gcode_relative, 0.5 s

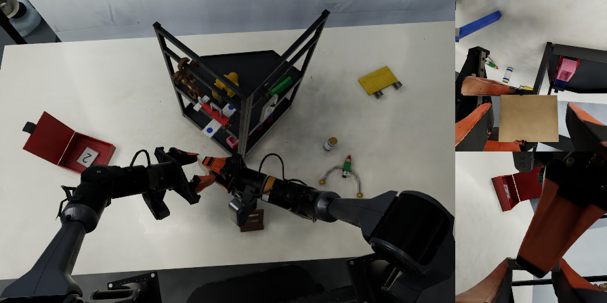R 273 88 151, 45 88 -18, 31 3 95, 39. L 273 108 152, 27 -76 -60, 81 51 -29, 68. Camera 73 59 874, 31 -2 -95, -8 -100 -1

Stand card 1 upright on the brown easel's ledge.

T1 G91 G1 X0.0 Y0.0 Z0.0 A0.0 B0.0 C0.0 S33.4
T2 G91 G1 X-12.3 Y35.9 Z27.9 A0.0 B0.0 C0.0 S68.3
